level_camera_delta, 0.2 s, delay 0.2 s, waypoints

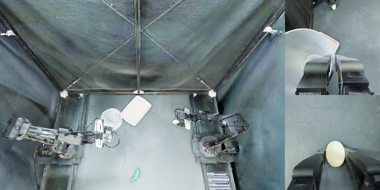R 271 1235 417, -63 78 4, 7 0 100, 32. L -162 1004 295, 59 69 41, -1 52 -86, 5. Camera 1251, 1 89 46, 100 -2 0

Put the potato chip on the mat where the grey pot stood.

R461464495514499502495 L498477513535503499495
